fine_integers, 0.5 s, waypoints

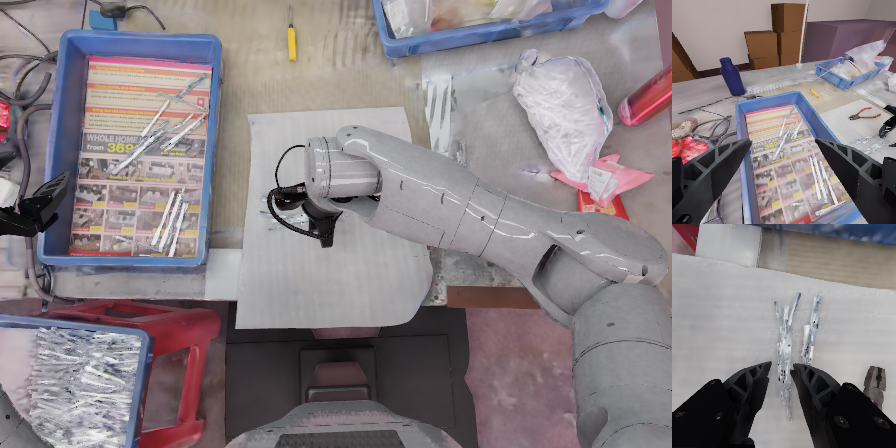R 338 33 45, -2 21 -98, 100 7 0, 28. L 361 410 247, 77 -30 -57, -36 -93 -1, 79. Camera 147 1 866, 21 0 -98, -2 -100 0
33769,3263,4488,-20272,-21824,-2164,2847,36100,41050,24698,25965,-4958,13665,7880

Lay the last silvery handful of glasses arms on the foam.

35696,-5726,5169,-17041,-24256,-1732,2920,36100,41050,24698,25965,-4958,13665,7880
